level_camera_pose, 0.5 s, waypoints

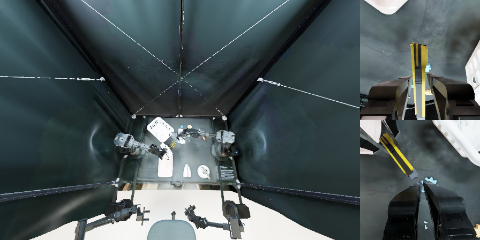R -8 1098 324, -44 90 -6, -14 0 99, 2. L -68 1152 260, 41 82 40, -70 0 71, 20. Camera 1259, 1 89 45, 100 -2 0
R498774331456590494486500599002 L483788315541582540430500571020

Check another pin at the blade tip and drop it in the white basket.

R495775329457590494486500599000 L483788315541582540430500571000
